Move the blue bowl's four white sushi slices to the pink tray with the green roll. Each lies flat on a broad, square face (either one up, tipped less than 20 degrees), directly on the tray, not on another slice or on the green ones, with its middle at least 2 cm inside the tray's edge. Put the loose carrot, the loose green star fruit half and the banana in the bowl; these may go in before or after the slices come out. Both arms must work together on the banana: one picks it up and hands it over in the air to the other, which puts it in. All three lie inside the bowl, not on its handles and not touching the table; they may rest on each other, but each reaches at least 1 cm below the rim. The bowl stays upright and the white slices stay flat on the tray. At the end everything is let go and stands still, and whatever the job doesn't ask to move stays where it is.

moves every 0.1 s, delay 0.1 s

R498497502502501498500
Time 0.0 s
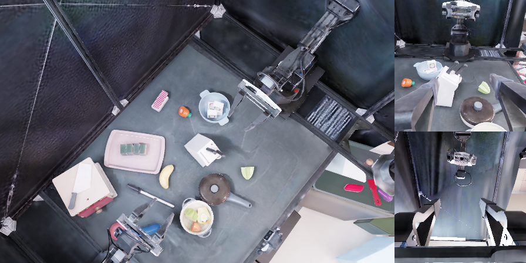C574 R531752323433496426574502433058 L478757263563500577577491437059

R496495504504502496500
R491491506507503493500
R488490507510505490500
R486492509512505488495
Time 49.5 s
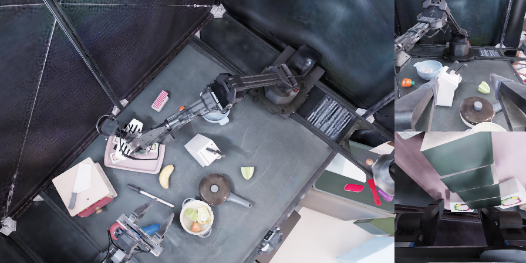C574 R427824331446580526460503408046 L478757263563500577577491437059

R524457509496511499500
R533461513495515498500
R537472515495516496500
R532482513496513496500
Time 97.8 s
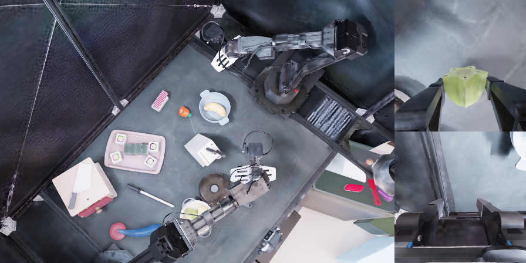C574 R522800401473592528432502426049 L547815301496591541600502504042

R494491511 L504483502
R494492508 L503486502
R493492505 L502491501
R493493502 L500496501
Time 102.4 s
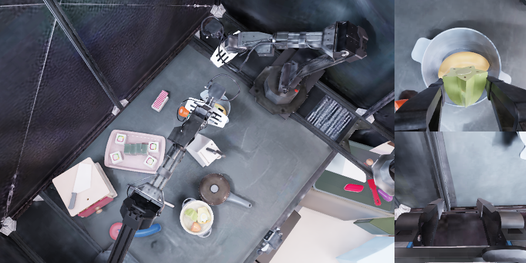C574 R521797404470591528432500427049 L515808357528581552587501451042

L498538500
L499532500
L499525500
L499519500
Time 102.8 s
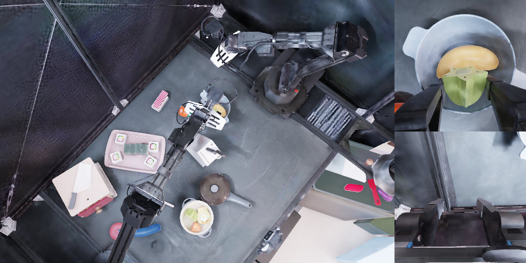C574 R521797404470591528432500427049 L514815357528581551587501451042

L498515501498499500514
L498515500498499500514
L498513500498499500511
L499513500
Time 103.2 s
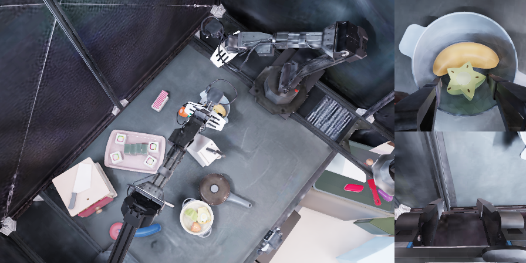C574 R521797404470591528432500427049 L514816357528581551587501451054

L499496501499500499500
L502477501501500499500
L492462492
L484447485
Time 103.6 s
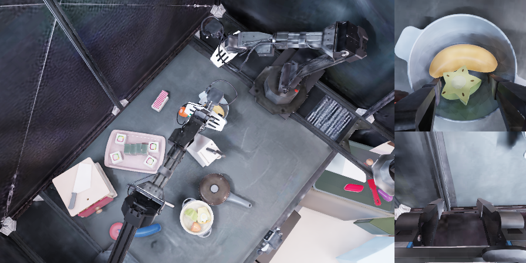C574 R521797404470591528432500427049 L514816355527583549587500451054

L473440475503500498500
L464444469503500498500
L462460469
L464473470
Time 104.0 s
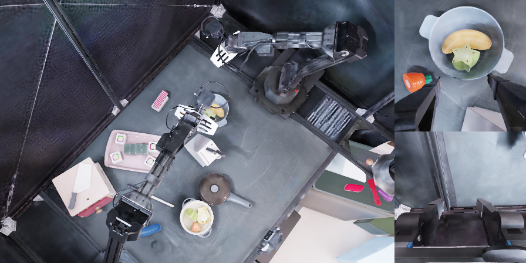C574 R521797404470591528432500427049 L503799346528582550587500451054

L468481471
L479488480
L478491480
L475495476
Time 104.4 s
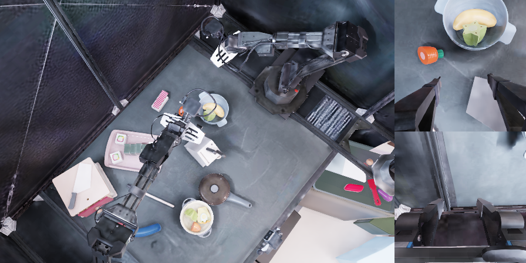C574 R521797404470591528432500427049 L495796337528582550587500451054

L471494472
L477494481
L479497483
L482500482
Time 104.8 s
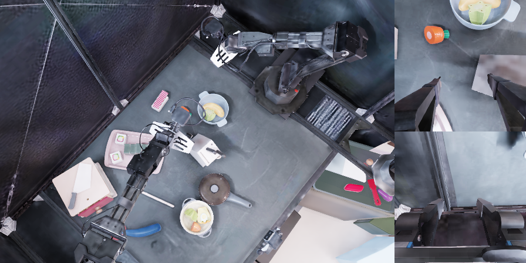C574 R521797404470591528432500427049 L486795330529581551587500451054

L482500483
L484500485
L487501488
L490500491
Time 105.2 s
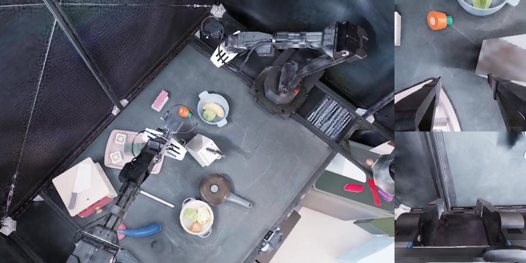C574 R521797404470591528432500427049 L481795325529581551587500451054

L492501493
L493501494
L493503494
L493501494
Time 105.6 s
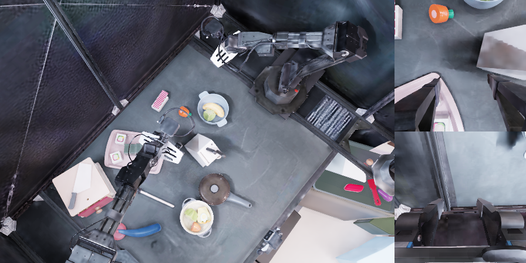C574 R521797404470591528432500427049 L479796322529581551587500451054

L492503494
L494502496
L496501498
L498500499
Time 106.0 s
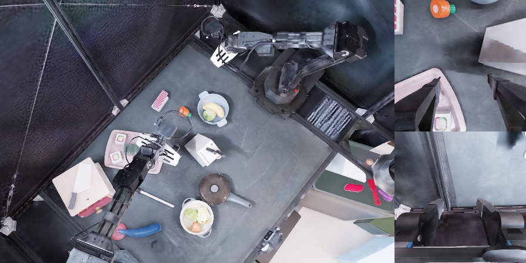C574 R521797404470591528432500427049 L477796321529581551587500451054

hold
hold
L499501499
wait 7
R494501493499498499500
R488501486498495498500
